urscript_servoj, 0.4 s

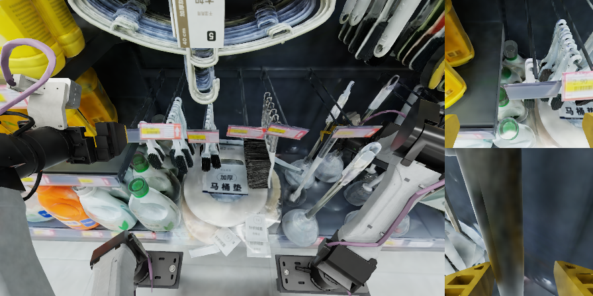R joints -36 129 65 29 -66 -33, 463 -378 340, 80 55 -23, 57 -82 0, 46. L joints 40 40 65 -65 33 24, 193 274 598, 84 -2 -55, -1 -100 1, 94. Camera -58 6 862, 63 3 -77, 3 -100 -1
servoj([-0.6241, 2.2507, 1.1373, 0.4984, -1.1598, -0.5745]) # right
rq_move(130) # right
servoj([0.6977, 0.6993, 1.1317, -1.1417, 0.5782, 0.4261]) # left
rq_move(0) # left

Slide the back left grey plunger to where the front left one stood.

servoj([-0.6193, 2.3244, 1.1545, 0.5305, -1.1967, -0.5825]) # right
rq_move(132) # right
